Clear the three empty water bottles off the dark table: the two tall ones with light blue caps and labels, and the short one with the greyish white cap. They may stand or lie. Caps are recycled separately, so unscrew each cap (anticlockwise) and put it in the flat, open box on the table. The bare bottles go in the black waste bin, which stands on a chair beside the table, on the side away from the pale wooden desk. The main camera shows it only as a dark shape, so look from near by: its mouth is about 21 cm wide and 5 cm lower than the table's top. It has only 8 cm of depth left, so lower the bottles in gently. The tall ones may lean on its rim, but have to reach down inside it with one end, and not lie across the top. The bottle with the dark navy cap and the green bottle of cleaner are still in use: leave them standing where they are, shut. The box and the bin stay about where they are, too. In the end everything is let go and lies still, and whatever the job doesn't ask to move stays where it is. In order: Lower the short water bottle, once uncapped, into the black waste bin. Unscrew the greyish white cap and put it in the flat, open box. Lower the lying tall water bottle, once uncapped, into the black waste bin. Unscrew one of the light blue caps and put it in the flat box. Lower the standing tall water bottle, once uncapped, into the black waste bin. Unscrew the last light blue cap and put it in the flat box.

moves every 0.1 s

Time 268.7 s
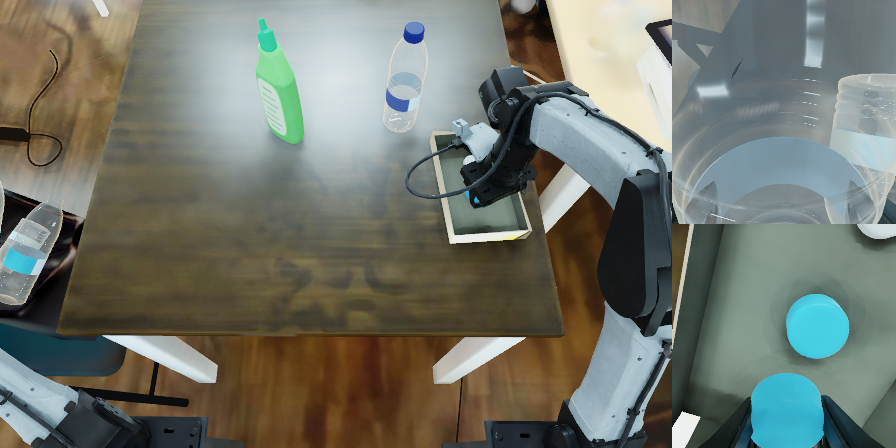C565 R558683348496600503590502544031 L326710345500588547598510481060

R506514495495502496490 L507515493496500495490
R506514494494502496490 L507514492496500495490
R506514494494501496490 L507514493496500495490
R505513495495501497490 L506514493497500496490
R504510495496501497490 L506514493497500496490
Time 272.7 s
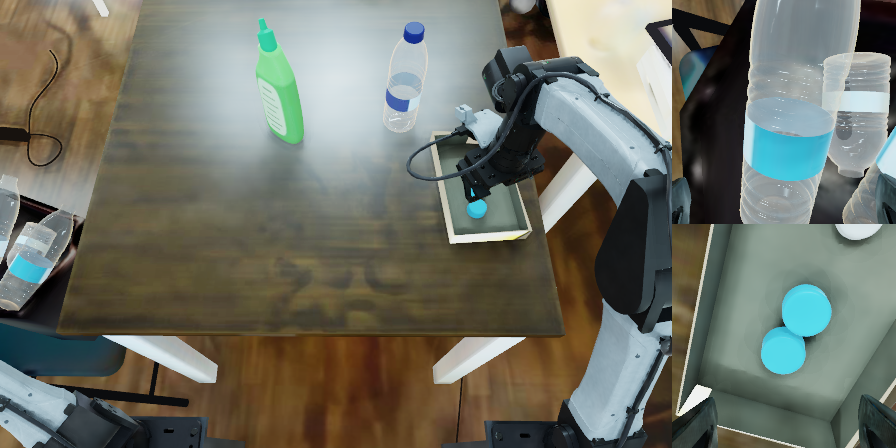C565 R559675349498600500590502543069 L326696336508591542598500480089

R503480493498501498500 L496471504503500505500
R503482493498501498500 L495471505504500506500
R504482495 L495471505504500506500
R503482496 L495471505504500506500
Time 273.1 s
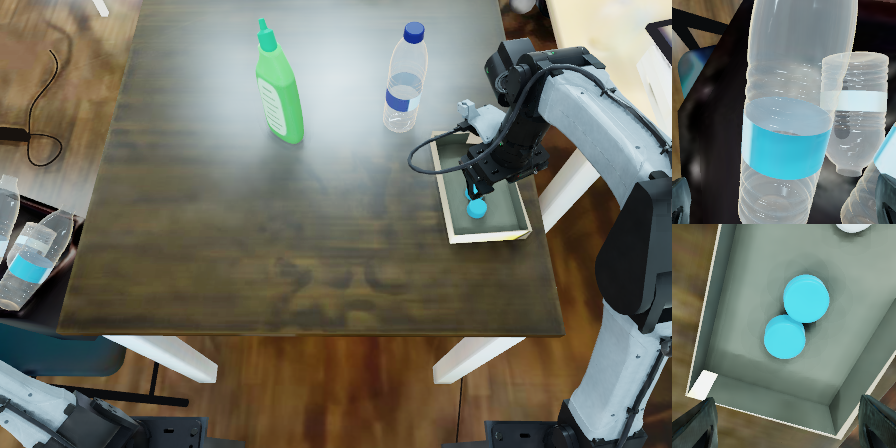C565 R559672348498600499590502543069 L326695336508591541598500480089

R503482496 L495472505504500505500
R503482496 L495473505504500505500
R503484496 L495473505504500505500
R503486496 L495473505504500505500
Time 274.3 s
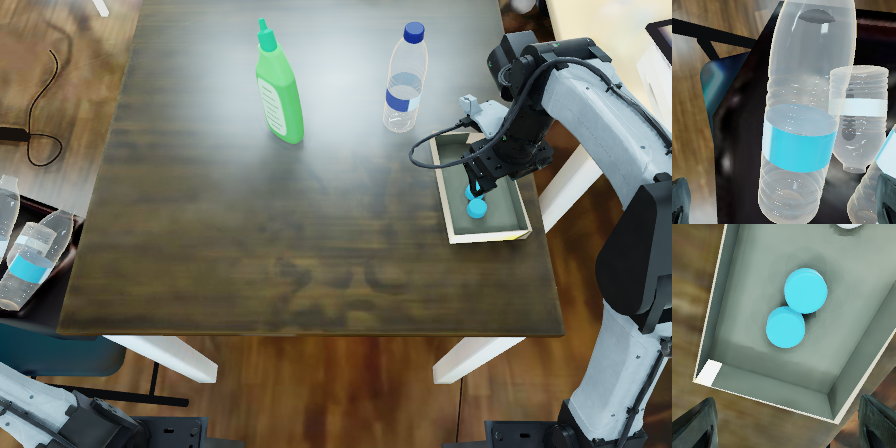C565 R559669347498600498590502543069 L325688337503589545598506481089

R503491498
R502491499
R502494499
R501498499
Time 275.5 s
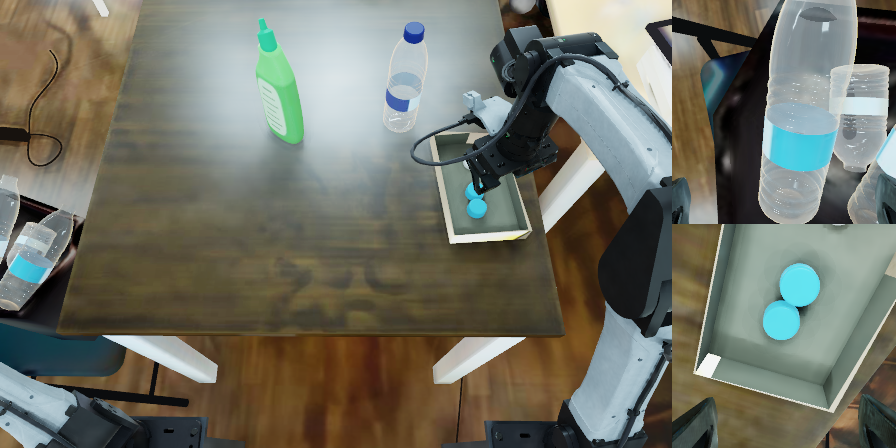C565 R560667347500600499591501542069 L324688337503590544598506481089

hold
hold
hold
hold
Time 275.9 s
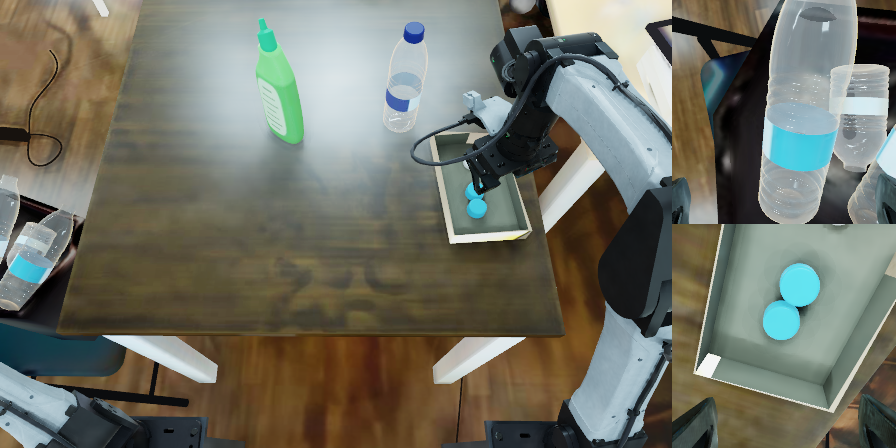C565 R560667347500600499591501542069 L324688337503590544598506481089

done
